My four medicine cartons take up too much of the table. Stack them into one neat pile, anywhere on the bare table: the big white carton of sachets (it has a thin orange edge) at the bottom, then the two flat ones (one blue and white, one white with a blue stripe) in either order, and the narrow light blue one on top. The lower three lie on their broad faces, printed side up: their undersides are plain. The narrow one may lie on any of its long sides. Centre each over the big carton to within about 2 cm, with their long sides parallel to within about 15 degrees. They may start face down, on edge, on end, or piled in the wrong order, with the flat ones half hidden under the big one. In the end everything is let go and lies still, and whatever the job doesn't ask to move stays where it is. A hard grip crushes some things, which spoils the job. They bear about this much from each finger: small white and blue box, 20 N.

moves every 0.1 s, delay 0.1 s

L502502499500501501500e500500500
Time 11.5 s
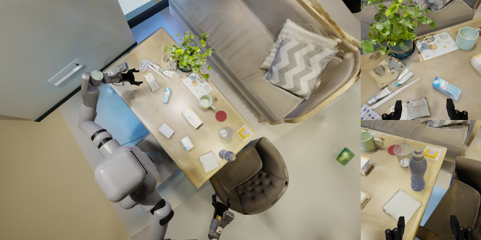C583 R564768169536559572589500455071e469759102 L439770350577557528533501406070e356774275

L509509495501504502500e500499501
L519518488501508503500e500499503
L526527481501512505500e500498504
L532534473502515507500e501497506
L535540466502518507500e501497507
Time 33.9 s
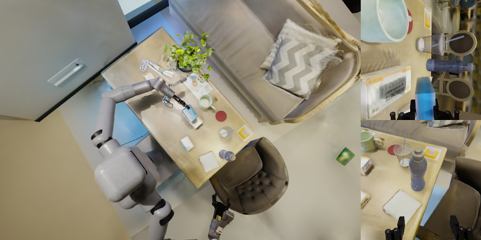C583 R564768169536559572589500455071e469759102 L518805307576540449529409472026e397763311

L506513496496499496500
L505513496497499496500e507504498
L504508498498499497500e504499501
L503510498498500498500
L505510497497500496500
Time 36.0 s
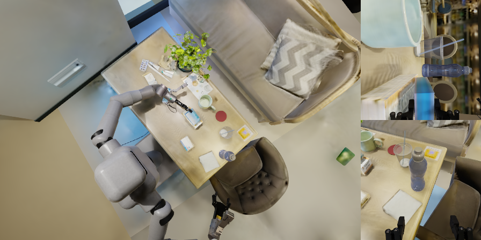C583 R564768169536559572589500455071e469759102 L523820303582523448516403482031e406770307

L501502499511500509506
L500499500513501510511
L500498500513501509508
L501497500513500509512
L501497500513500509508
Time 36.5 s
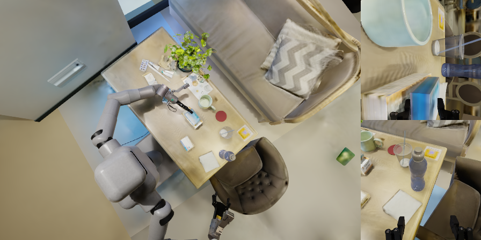C583 R564768169536559572589500455071e469759102 L523823303576547455532412464044e403767309

L499495503507501504505
L496496507
L492500511
L492500512
L492500512
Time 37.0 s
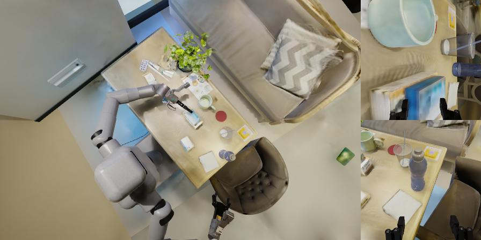C583 R564768169536559572589500455071e469759102 L521822305573554458537418457050e401764311

L492500512
L493490511
L493481511
L497477508
L500480504
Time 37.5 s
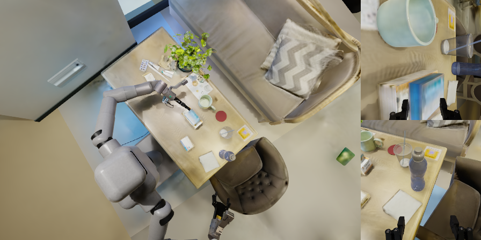C583 R564768169536559572589500455071e469759102 L517818309572555458537418457050e398761312

L500484495505505497500
L499487490509511494500e499489505
L498487488509513493500e501489506
L498489489510513493500
L498489488510513493500
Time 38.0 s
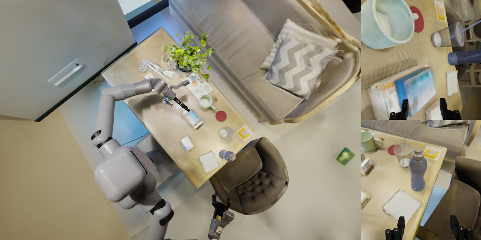C583 R564768169536559572589500455071e469759102 L517811306570555454523422442050e398757314

L498488487509513493500
L498488487509513493500
L499489488510513493500
L499489488510513493500
L499488488509513493500
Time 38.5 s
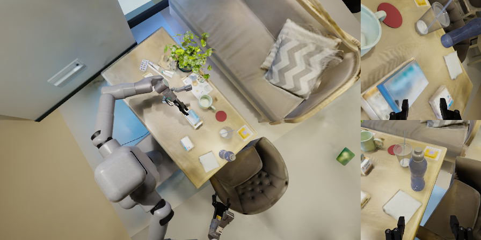C583 R564768169536559572589500455071e469759102 L516806299565556448498433426050e399754316

L498488487509513493500
L498489488510513493500
L498489488510513493500
L499488488510513493500
L500492492505507495500
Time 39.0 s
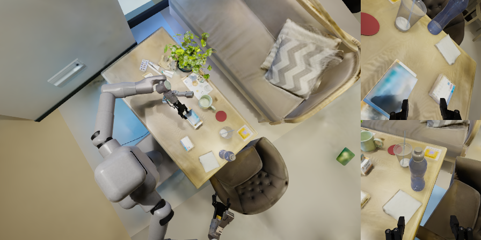C583 R564768169536559572589500455071e469759102 L515801292558558443472449419050e400750317

L501496497
hold
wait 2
L500503497502501500500e502499500
L503512488505504499500e507498501
L506521476509509497500e513497501
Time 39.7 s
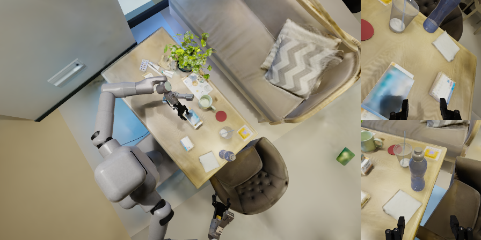C583 R564768169536559572589500455071e469759102 L515801290557559443466454418050e401749318

L506528463513513495500e519496501
L504532454515516493500e522494501
L499533448515519492500e525492500
L494533446514521491500e527490500
L488530449512521491500e526489499
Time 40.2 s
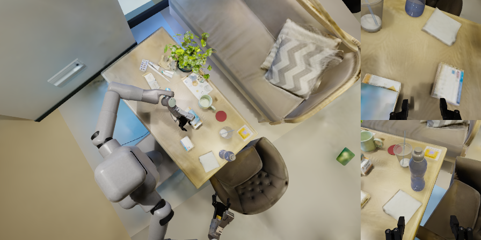C583 R564768169536559572589500455071e469759102 L518817271550567446441480421050e411746318

L483526454510519492500e523488499
L481521462507517493500e520488498
L483515471505514495500e515490498
L489509484503508497500e509494499
L496503493501503498500e504497500
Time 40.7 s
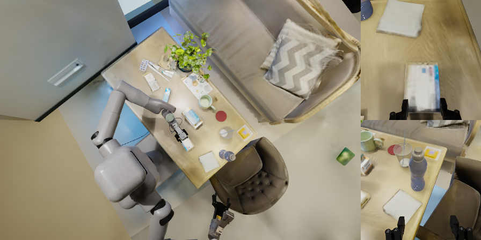C583 R564768169536559572589500455071e469759102 L511828251542569442420499440050e420742318

hold
hold
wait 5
L504500495500500500494
L507501491500500500494
L509502489500500500488
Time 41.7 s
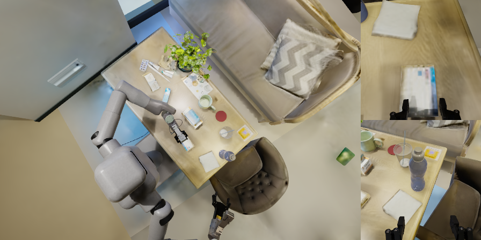C583 R564768169536559572589500455071e469759102 L511829249542569442419500442047e423741317

L509503489500500501491
L509503489500500501494
L510503489
L509503489
L509503489
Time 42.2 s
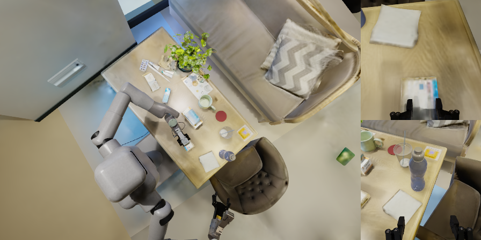C583 R564768169536559572589500455071e469759102 L516830243542570442419500442036e428743315

L509503489
L509503489
L509503489
L509503489
L509503488
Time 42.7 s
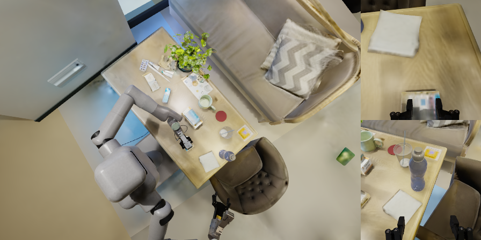C583 R564768169536559572589500455071e469759102 L520831238542570442419500442036e434746312

L509502489
L509502489
L510503489
L509503488
L509503489
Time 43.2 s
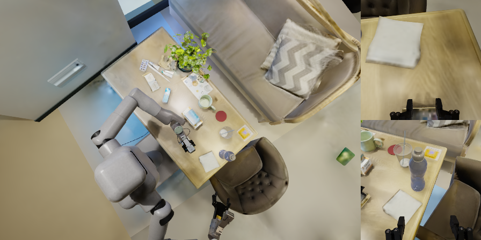C583 R564768169536559572589500455071e469759102 L525832232542570442419500442036e439748309

L509503489
L510503489
L509503489
L505508494
L501513499
